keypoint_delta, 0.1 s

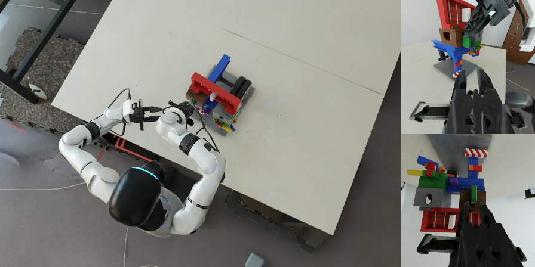R -35 1187 380, 39 69 61, -85 2 53, 21. L -138 1241 366, 100 0 7, 7 -6 -100, 21. Camera 1398, 0 97 23, 100 0 0

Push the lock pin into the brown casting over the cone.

R493487490504502495497502500 L500500500500500496499501505
